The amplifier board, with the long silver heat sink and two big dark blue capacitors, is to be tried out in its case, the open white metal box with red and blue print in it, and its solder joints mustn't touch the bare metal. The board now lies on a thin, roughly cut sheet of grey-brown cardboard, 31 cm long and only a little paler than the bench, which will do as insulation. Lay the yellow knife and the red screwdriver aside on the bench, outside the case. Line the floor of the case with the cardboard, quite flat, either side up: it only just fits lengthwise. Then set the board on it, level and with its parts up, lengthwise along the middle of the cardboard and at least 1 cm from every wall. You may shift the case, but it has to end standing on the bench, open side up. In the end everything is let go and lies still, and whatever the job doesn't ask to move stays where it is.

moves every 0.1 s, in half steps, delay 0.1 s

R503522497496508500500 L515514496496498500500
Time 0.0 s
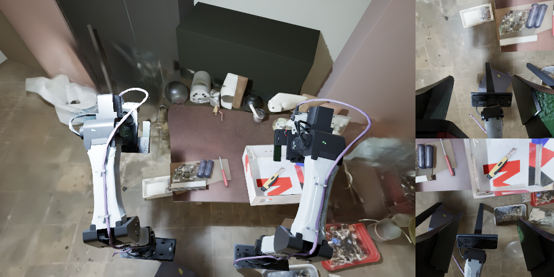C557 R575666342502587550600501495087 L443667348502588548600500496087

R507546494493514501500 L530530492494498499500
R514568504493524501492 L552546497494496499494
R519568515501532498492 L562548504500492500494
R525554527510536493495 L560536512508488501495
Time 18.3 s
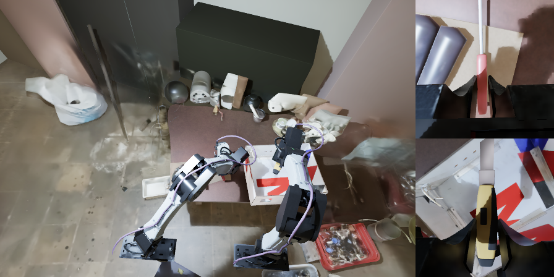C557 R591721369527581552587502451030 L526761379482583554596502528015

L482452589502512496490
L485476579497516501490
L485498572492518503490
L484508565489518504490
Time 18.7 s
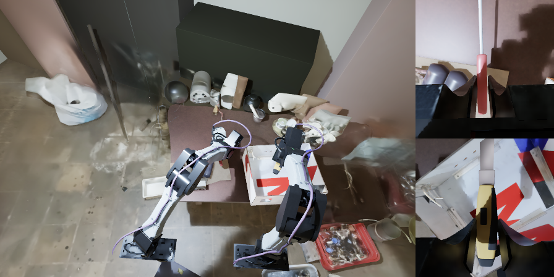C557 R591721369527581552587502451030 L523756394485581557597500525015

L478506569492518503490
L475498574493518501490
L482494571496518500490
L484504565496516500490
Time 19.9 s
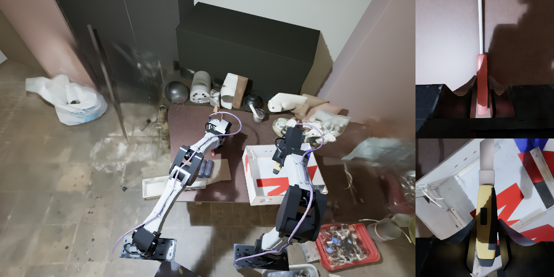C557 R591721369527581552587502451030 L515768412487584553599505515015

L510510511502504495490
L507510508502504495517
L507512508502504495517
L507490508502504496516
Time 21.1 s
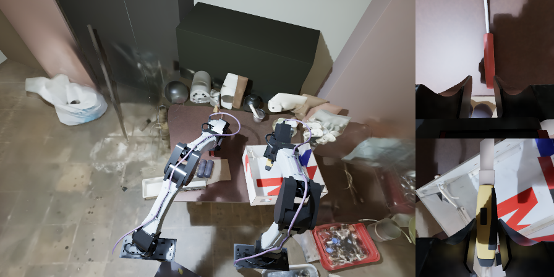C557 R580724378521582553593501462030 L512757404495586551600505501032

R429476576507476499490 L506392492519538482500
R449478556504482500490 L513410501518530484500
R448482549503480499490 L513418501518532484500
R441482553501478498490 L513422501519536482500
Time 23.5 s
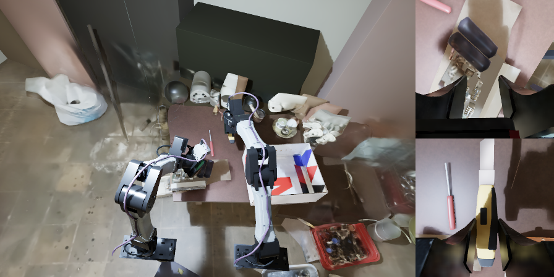C557 R537741419493582557599501511030 L497742365563573528546494411047

R483590499498494499490 L500458441513550482500
R481586503501494498490 L499464434511554481506
R483580503503494499490 L497470424508560482506
R482572505503494499490 L498490427506552483500
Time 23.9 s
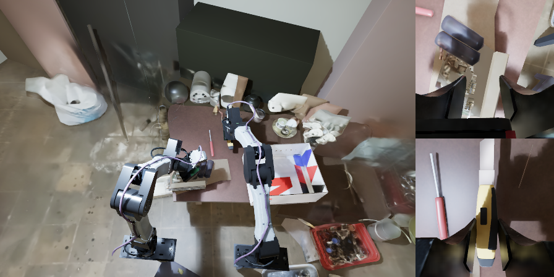C557 R537755418493583555599501511030 L494742358570570515526496403053

R483568503503494499490 L500506432504540482500
R482552505503494499490 L507524450503526484500
R484542502503494499490 L511536465500518485500
R482532501503494499490 L515534491505512485500
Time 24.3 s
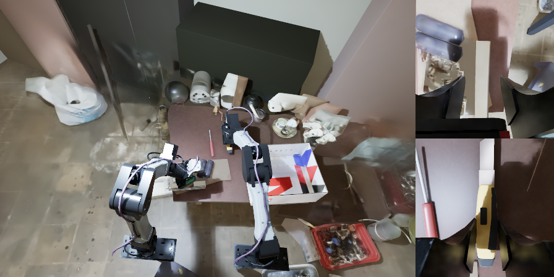C557 R537764419493583555599501511030 L492747350572569505512494401053

R483530499501494498490 L517526510512508483500
R484524497501494498490 L519504517514506482500
R485520495498494499490 L518490514514506482500
R485516495498494499514 L517480512510506483500
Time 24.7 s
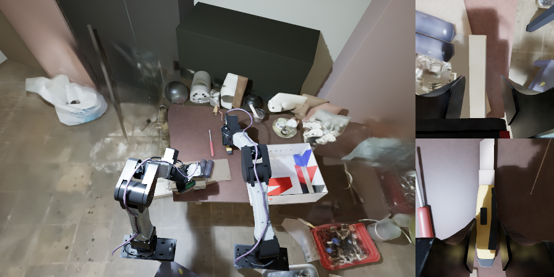C557 R537766419493582556599501511030 L492753351572569505511497401053

R485512495498494499514 L515480505507506484500
R484492497498494499513 L515482500505506485500
R485474495498494499500 L515482500504506486500
R484454486497490497500 L512484497501504487500
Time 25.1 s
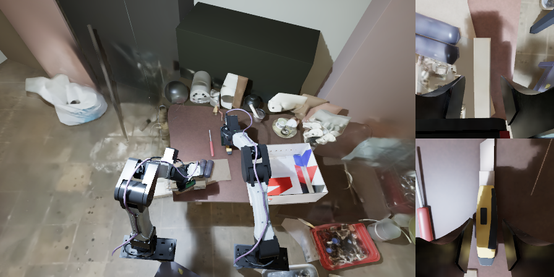C557 R537766419492582556599501512043 L493752352574567506509499400053

R485436480498488495500 L510488498501504492500
R483424460496476489494 L505490498501502494500
R479412445496466485494 L503494499
R480416456498470486500 L502496501
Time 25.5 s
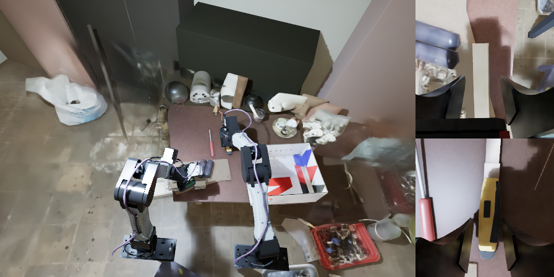C557 R536764415492584553598498519038 L494751351577563505508499400053

R481424459499470487495
R486438459497472488495
R490450449493472486500
R490448458496476489500
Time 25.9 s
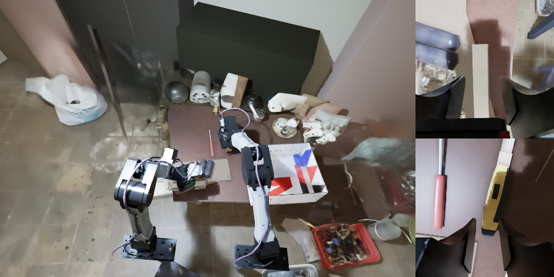C557 R534758410490585552595492531034 L494751351577563505508499400053

R488446464498478490500
R488446468497480492500
R489448471499482493500
R489452471497484492500
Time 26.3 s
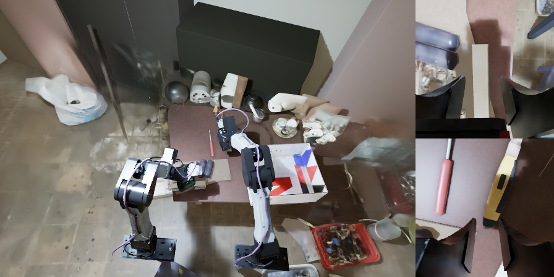C557 R534756406489586550591489539034 L494751351577563505508499400053

R491454467496484494500
R491452472498484495500
R493454473498488495500
R494456480497492497500
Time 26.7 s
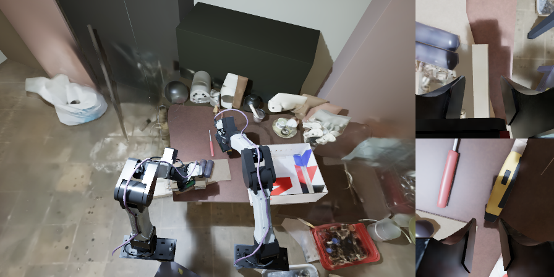C557 R533755404489586549589487544034 L494751351577563505508499400053

R492460483499494497500
R494462484
R493462486
R493460486
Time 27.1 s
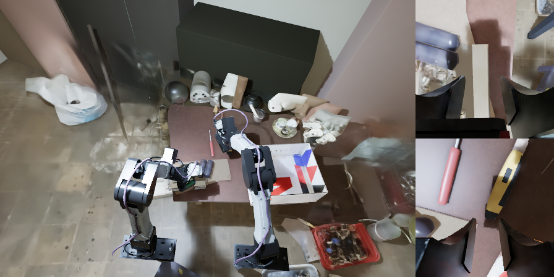C557 R533754403489587548588486545034 L494751351577563505508499400053

R494464489
R497476492
R501496492
R503510493
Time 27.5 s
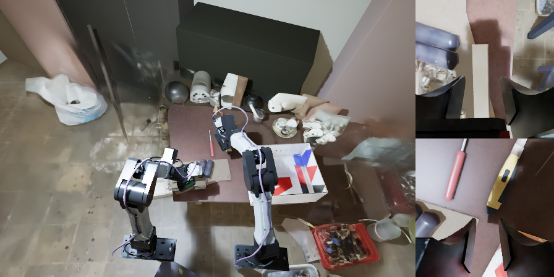C557 R532748403488586550587485547034 L494751351577563505508499400053

R503512493
R503508499
R502508501
R502508501
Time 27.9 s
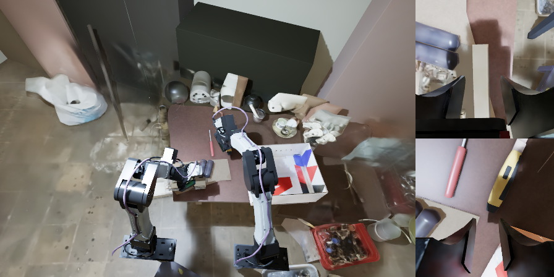C557 R532749401488587548587486547034 L494751351577563505508499400053

R502506501
R502506501
R501506503
R502506501
R501506503
R502506501
R501506503
R501506503
R501506503
R501506503
R499506502
R499504502
R499504502 L499512493497500501500
R501504503 L499526488493500501500
R499504502 L499538488493498501500
L497550488493498501500
L497560483490498502500
R500496504 L497564481490498502500
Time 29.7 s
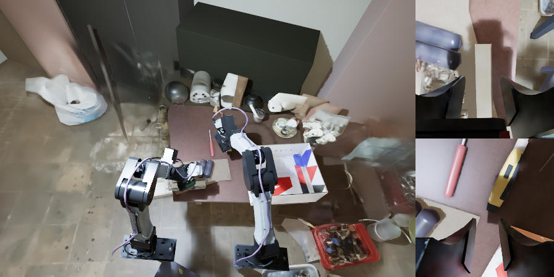C557 R532749401488587548587486547034 L494754352577563506508500400053

R498496504 L499560488495498502500
R498496504 L499558497498498499500
R498496504 L500546496
R501498503 L499534493
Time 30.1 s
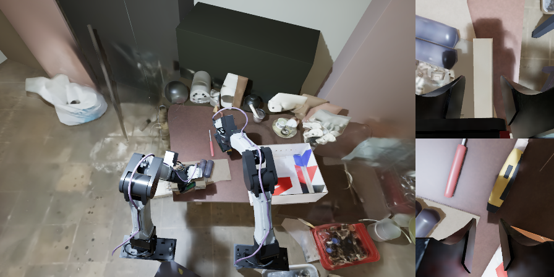C557 R532749401488587548587486547034 L494760352577563507509500400053

L499524488
L498524486493500501500
L499524482491500500500
L497524481490500502500
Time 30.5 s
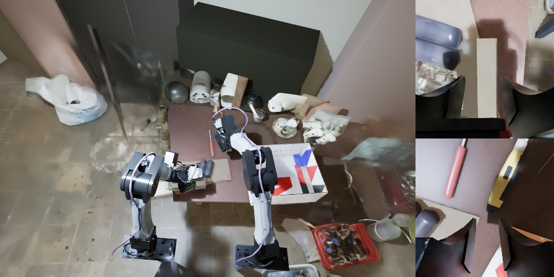C557 R532749402488587548587486547034 L494760353577563508509502400053

L497522481491500500460
L498514486493500501460
L499508493497500501462
L500506496499500502474
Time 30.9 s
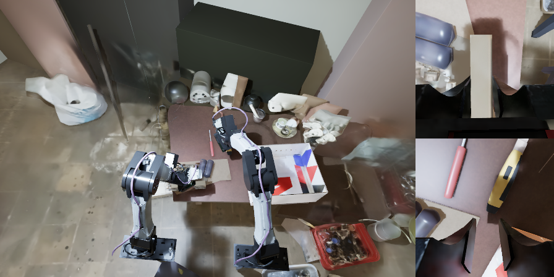C557 R532749402488587548587486547034 L494762352577563506509499400027

L499506497499500502473
L499506497499500502473
L499486497
L499466497
L499446497
L499424502
L501408513503500497490
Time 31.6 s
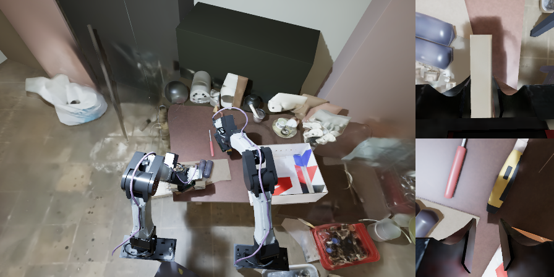C557 R532749402488587548587486547034 L493760349575566505510495401027

L505398528509502495490
L505410568514498493490
L501426601517496492490
L499438600518496493490
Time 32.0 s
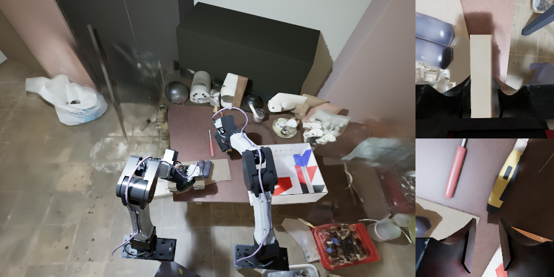C557 R532749402488587548587486547034 L493753352575567504512492401027

L494456602514494493490
L491472594510494493490
L492476586507496494490
L492470597510494493490
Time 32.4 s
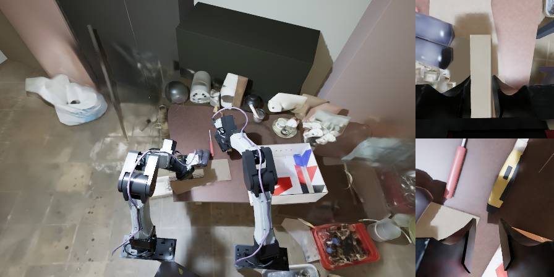C557 R532749402488587548587486547034 L491754364574567508517493402027

L492464606512494492490
L494462602514496493490
L490464605514494493490
L490464605511494494490
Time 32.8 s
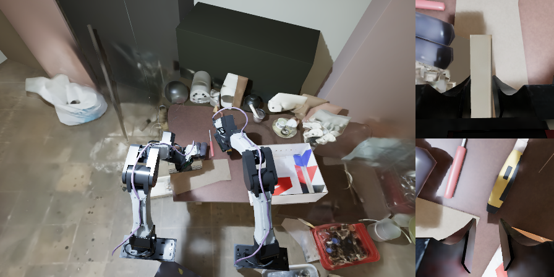C557 R532749402488587548587486547034 L489755377574567511520494402027

L492464597511494494490
L489462603513494495490
L487460604511492494490
L488460600511494494490
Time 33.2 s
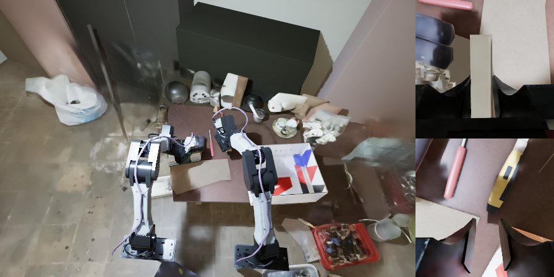C557 R532749402488587548587486547034 L487756389573567514525493403027

L487460604513494495490
L487460604511492494490
L488458595511494494490
R492502494498488495493 L486458601513494495490
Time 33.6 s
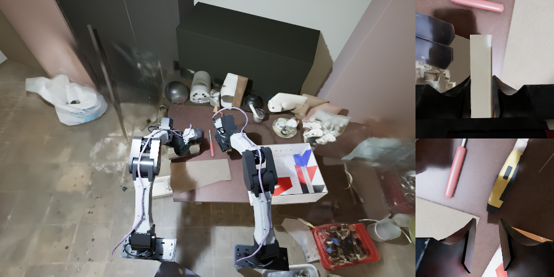C557 R532749402488587548587486547034 L485758402572567518529493405027

R485506489495474487493 L485456603513492495490
R484506486495474487495 L486454590513494495490
R476510480493466482500 L486452586513494495490
R473514477490460478500 L488450580513496495490
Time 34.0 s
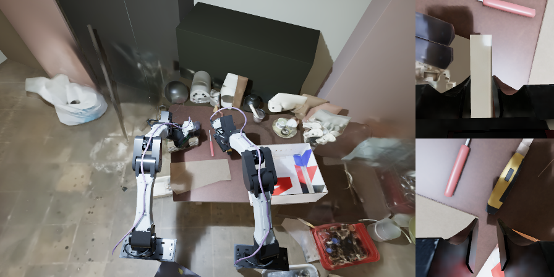C557 R530749401487587548581482555027 L483760413572567521533494406027

R473518473487454475493 L492448567513498495490
R473518473488450473493 L494446548515500496490
R474520475486448472492 L496444529512500497490
R476518476488448473500 L497442527513500495490
